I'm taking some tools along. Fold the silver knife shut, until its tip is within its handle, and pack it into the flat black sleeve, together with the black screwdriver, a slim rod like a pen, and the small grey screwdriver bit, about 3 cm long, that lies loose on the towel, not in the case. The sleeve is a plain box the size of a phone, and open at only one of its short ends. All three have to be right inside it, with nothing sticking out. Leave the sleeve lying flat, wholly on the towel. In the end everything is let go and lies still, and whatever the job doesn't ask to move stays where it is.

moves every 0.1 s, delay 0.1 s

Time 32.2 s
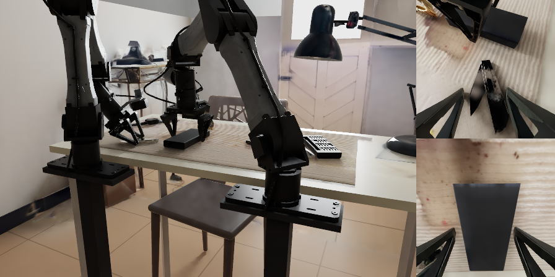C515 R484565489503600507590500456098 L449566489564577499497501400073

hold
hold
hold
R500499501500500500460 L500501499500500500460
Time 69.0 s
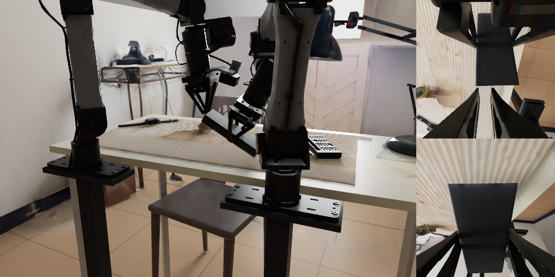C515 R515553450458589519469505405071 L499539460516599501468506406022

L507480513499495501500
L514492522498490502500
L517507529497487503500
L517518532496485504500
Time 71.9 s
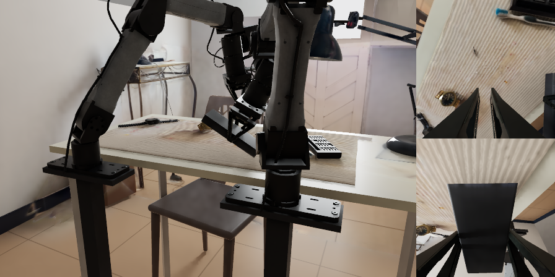C515 R515553450458589519469505405071 L527544498518598506517503401022

L521526517496488503500
L519525516497489503500
L516528513498491502500
L511529509498494503500
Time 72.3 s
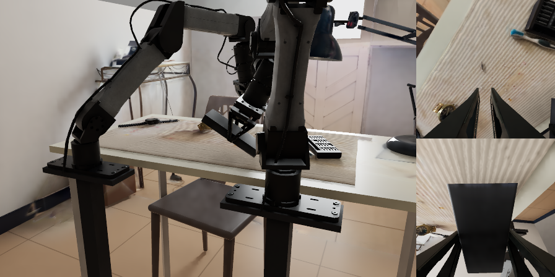C515 R515553450458589519469505405071 L537550505518598507529501404022

L509528508499496502500
L508523507499497501500
L505522504499498502500
L504520503
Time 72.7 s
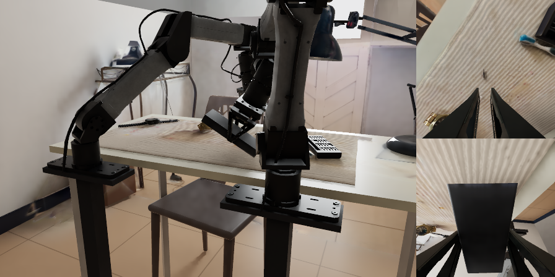C515 R515553450458589519469505405071 L539555507518598506532500405022

L503520502
L502521501
L500523500499499503500
L499524499498499504500
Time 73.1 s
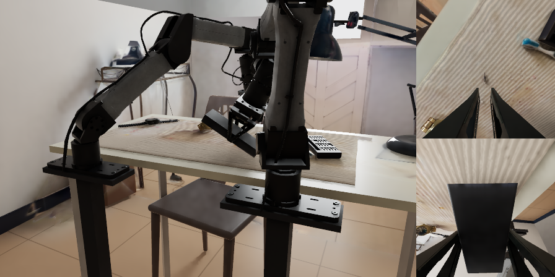C515 R515553450458589519469505405071 L540557508519598507533501406022

L499525499498499504500
L499524498498499504500
L499521498499500503500
L498518498499500503500
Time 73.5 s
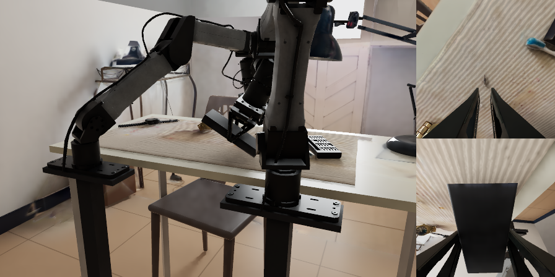C515 R515553450458589519469505405071 L541559508518598507534500406022

L498516498499500503500
L498513498499500503500
L498512498499500503500
L498512498499501503500
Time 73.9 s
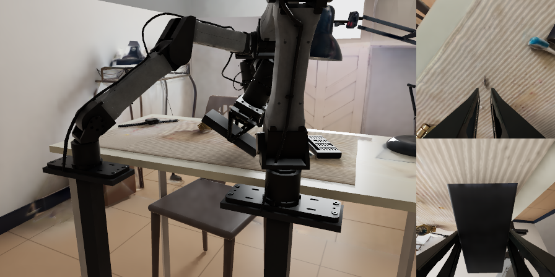C515 R515553450458589519469505405071 L540561508518598507535500406022

L499511497
L499507498
L499503498
hold
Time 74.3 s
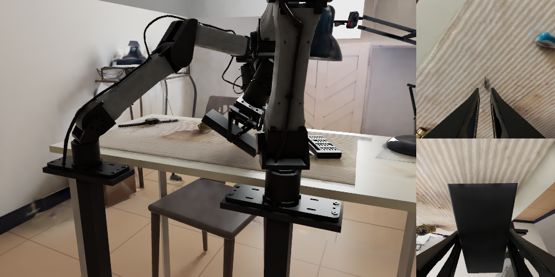C515 R515553450458589519469505405071 L540564508516599506535500406022

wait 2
L500498500
L500498500
L501501501500501501500
L502504501499502503500
L502504501499502502500
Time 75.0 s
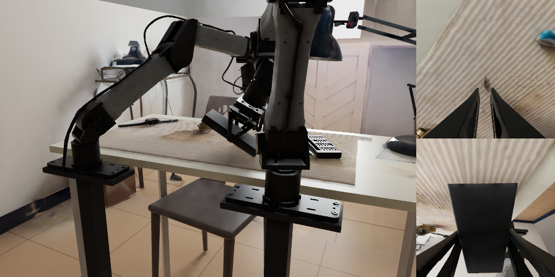C515 R515553450458589519469505405071 L540564508515599506534500406022

L500506500499502503500
L497507498498502505500
L499506499499502504500
L500506499499501503500
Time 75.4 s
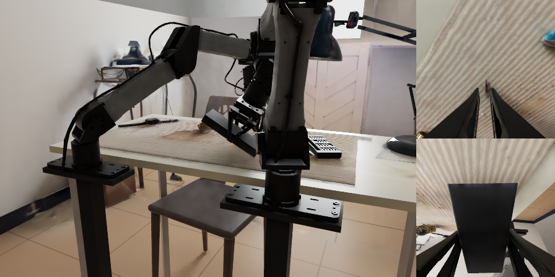C515 R515553450458589519469505405071 L541566509513599505533501406022

L497507497
L499503497
L500501498
L500501498
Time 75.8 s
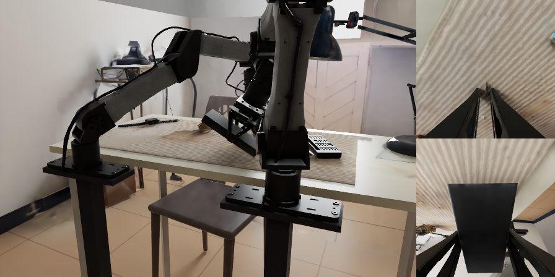C515 R515553450458589519469505405071 L540568509511599505532501405022

L500501498
L500501498
L500501498
L500501498
L500501498
L500501498
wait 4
L500501500500500500495
L500501500500500500495
L500501500500500500494
L500501500500500500494
L500501500500500500494
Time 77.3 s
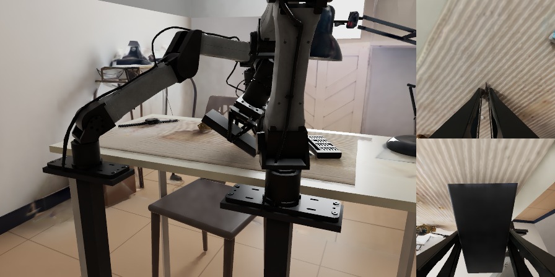C515 R515553450458589519469505405071 L540568508511599505532501405014

L499501500500500500495
L499501500500500500495
L499501500500500500495
hold
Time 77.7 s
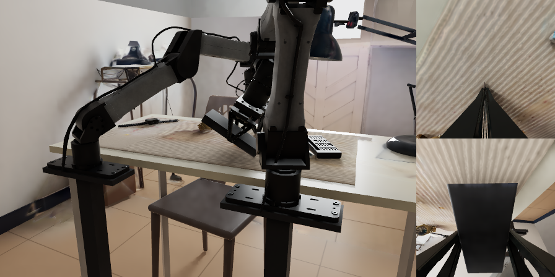C515 R515553450458589519469505405071 L540568509511599505532501405004

hold
hold
hold
L499501499499500501507
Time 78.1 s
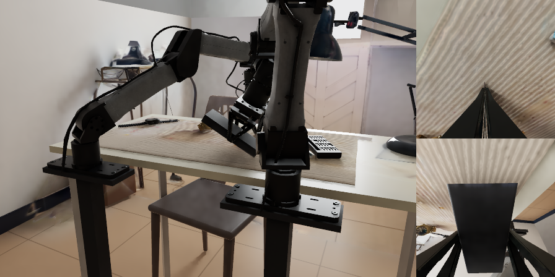C515 R515553450458589519469505405071 L540568509511599505532501405003

hold
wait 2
L500497500
L500494500
L497487498
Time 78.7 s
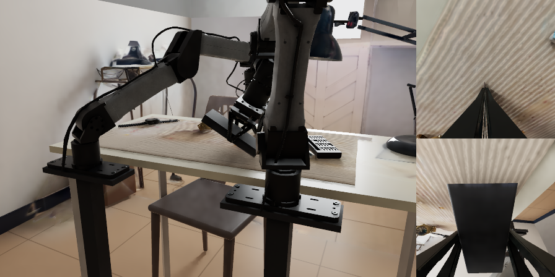C515 R515553450458589519469505405071 L540568509511599505532501405003

L495481497
L492471494500499497500
L488460490500497495500
L481453484497492491500
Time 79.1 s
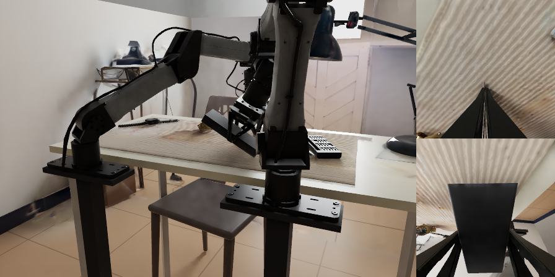C515 R515553450458589519469505405071 L538567507508600503532500405003

L482448483497486484500
L493450490499487481500
L495452493499485480500
L493457494498484481500
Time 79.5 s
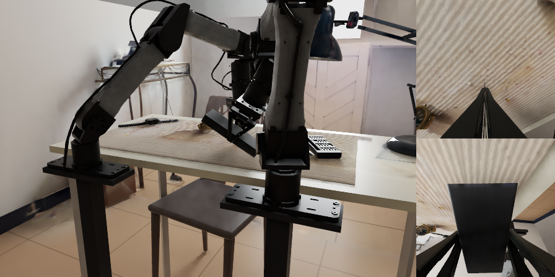C515 R515553450458589519469505405071 L528560498509600496539493408003

L483464487495484484500
L480461485494484484500
L481459485494484483500
L481459484495484483500
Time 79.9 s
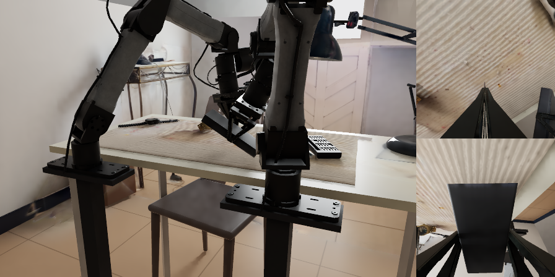C515 R515553450458589519469505405071 L517554491517598490553482417003

L480460482494483484500
L480462481494483485500
L482465482494484485500
L482466479493483485500
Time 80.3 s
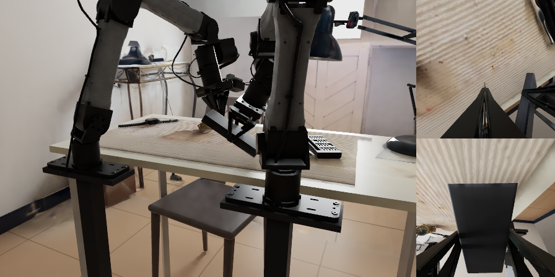C515 R515553450458589519469505405071 L507548483526595486563472427003

L482468476493483484500
L487470479494484485500
L489470477494484485500
L491471474493482484500
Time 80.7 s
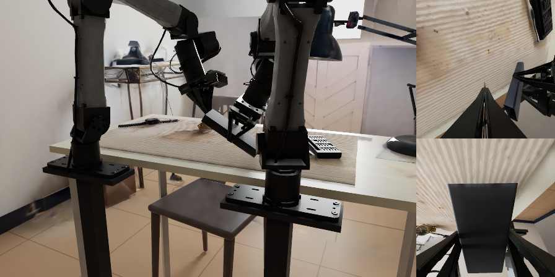C515 R515553450458589519469505405071 L500544476534592483570463438003

L493476478494485486500
L493475475494484485500
L496476473494483485500
L497479476495485486500
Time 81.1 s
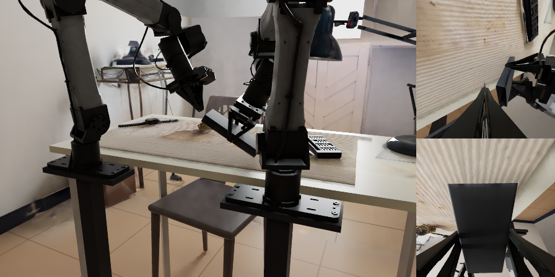C515 R515553450458589519469505405071 L493540466544588482576453455003

L501479477495485486500
L506481480495486485500
L506485484496488487500
L512488490498492489500
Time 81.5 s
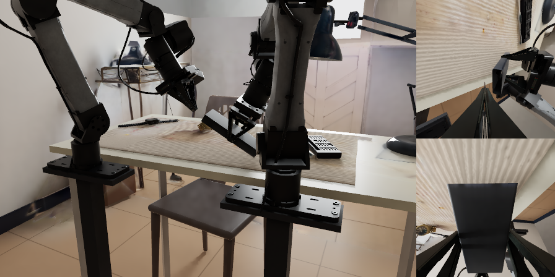C515 R515553450458589519469505405071 L491538459551584484577446466003

L518491496500495490500
L519494498501497491500
L516496499501497492500
L513496500502498494500
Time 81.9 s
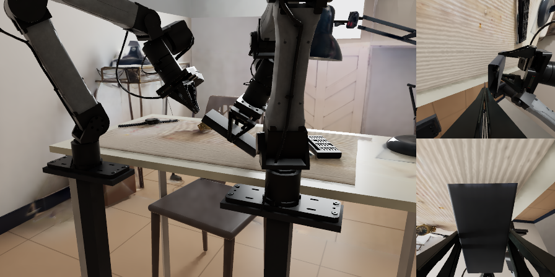C515 R515553450458589519469505405071 L493539456555582483577443471003

L512497500502498494500
L511497501502499495500
L510498501502499495500
L510496502502499495500
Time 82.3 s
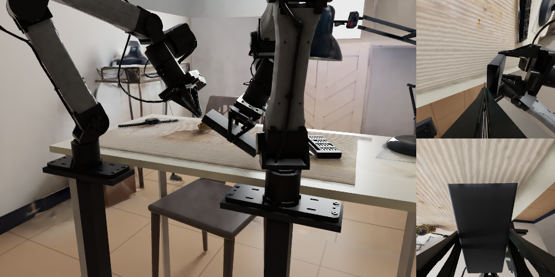C515 R515553450458589519469505405071 L495541454554582482577443472003

L508494502502498495500
L507492503503498494500
L507492504503498494500
L506491504503499494500
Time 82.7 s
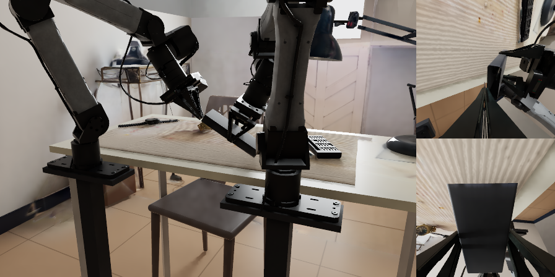C515 R515553450458589519469505405071 L495542454554582482578443473003

L507490504503499494500
L506490503503499495500
L504492502502499496500
L502495501502500497500
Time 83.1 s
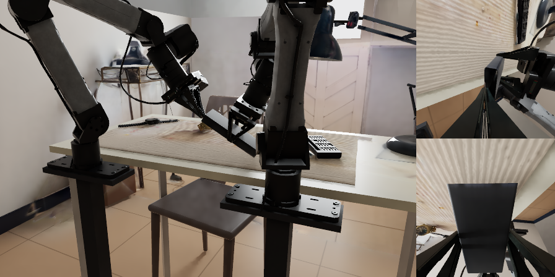C515 R515553450458589519469505405071 L497541454557581484576441473003

L501498501
hold
hold
hold
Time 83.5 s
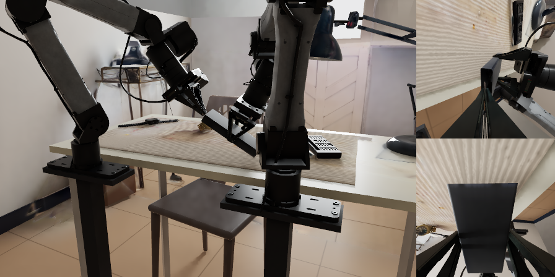C515 R515553450458589519469505405071 L497540455559579485575440472003

L500503499
L501505498
L503506498
L504505498
L505504499
L505505499
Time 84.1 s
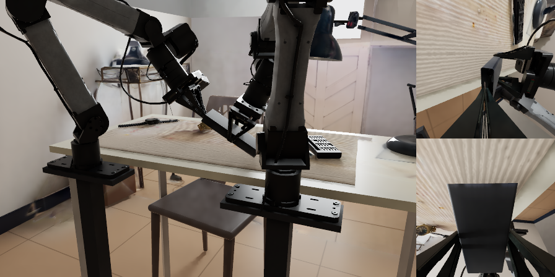C515 R515553450458589519469505405071 L498541454559579485574439471003

L505507499
L505508498
L504506499
L503504500
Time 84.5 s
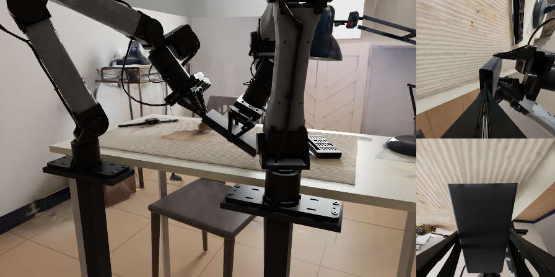C515 R515553450458589519469505405071 L499542453559579485574439471003

L502503501
L502503501
L501503500
L501502500
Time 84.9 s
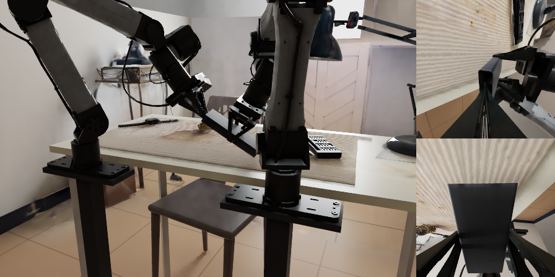C515 R515553450458589519469505405071 L500543453559579485574439471003

hold
hold
L499501500499500501514
L499501500499500501507
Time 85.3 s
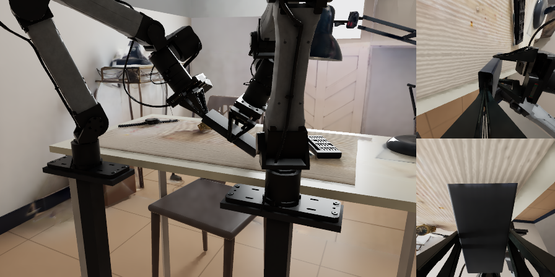C515 R515553450458589519469505405071 L500543453559579485574439471005

hold
hold
hold
hold
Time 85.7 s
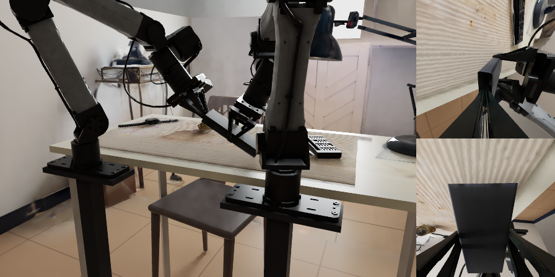C515 R515553449458589518469505405071 L500543453559579484574439472005

hold
hold
hold
L499500500501501500506
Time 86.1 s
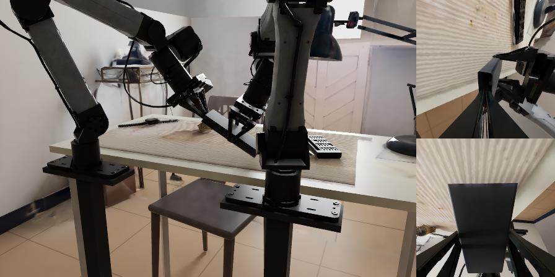C515 R515553449458589518469505405071 L500543453559579484574439472005

L499500499501501500506
L499500499500501500506
L499500499500501500506
L499500500500501500506
L499500499501501500506
L499500499500501500506
L499500499500501500506
L499500500500500500506
L498499499
L498498500
L495496500
L492493501
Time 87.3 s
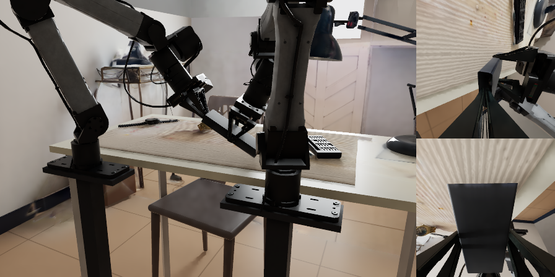C515 R515553449458589518469505405071 L500543453559579484574439472005

L489491501500501501500
L486491500
R504502499 L479490499500502503500
R504502498 L474489498499502503500
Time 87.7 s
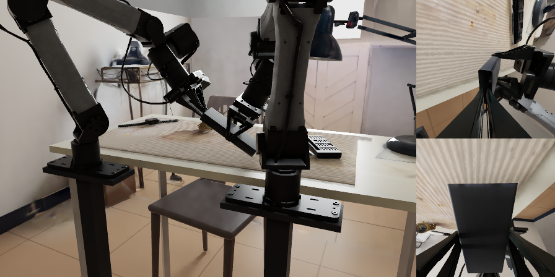C515 R514553450456588519469506405071 L496541453556581483575441470011

R502501499 L471487504499501500500
R502501499 L471484508500501495500
R501502503499499496490 L472495511501501493500
R500504508498497492490 L474507511502503493500
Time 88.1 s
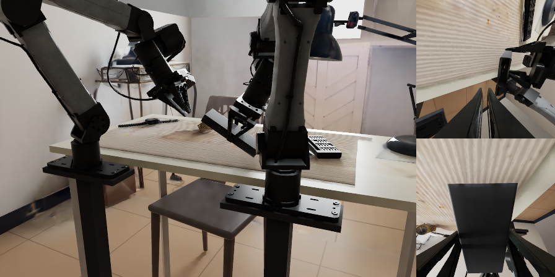C515 R515553450458589519469506405071 L486540456554583484578444472011

R500504510498497492490 L481514507501504494500
R499506516496495487490 L481519506500503495500
R500508520495495482490 L482520509501501495500
R501510524494493477490 L489514507501500495500
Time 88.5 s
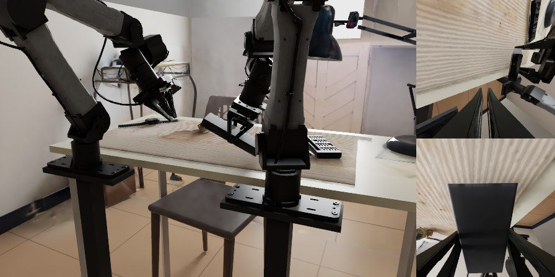C515 R515555453466593514474505403071 L476545460555582484577443472011

R503511523493494475490 L498506503501501495500
R507511521492494474490 L505498501501502495500
R509512519492495473490 L507497501500501495500
R510509510494497479490 L507497501500500495500
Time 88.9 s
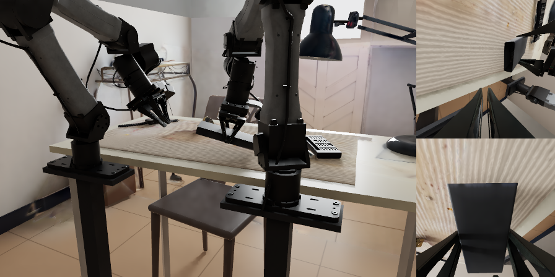C515 R513558462486599505485503401071 L473548461555582484577443471011

R509510505496498483490 L506497501500500496500
R509510502497500486490 L504498502
R507510504497500488490 L503499502
R504511503498500491490
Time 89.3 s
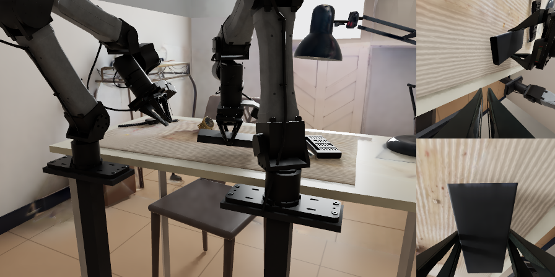C515 R514561465501600502489502401071 L474547461558580484574440470011

R503510501499501493490
R502509500500501495490
R502508500500501496490
R503510499499501496490
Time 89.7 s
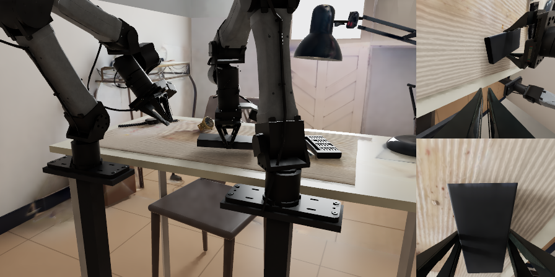C515 R514563466505600501489502401071 L475547461559579484574440470011

R504512496498501496490
R504512495497500496490
R504510493497500497490
R504508492497500497490
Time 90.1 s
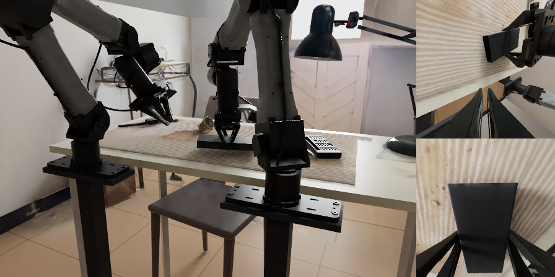C515 R514564467505600502489502401071 L475547461559579484574440471011

R504507492497500497490
R504507493497500497490
R504507493497500497490
R504507493497500497490
R504507493497500497516
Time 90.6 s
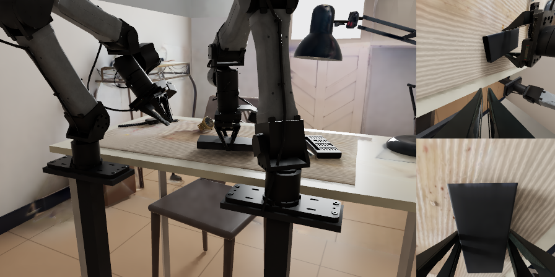C515 R514564467505600501489502401071 L475547461559579484574440471011

R504506494497500497516
R503504495498500497514
R502503496
R501503496
